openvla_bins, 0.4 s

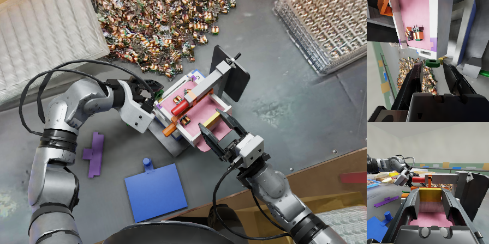R 55 -4 592, -66 -75 6, 74 -65 18, 40. L -65 -65 685, 67 -10 74, -49 68 54, 39. Camera 718, 0 -28 -96

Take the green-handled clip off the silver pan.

128 128 128 128 128 128 0 128 128 128 128 128 128 0
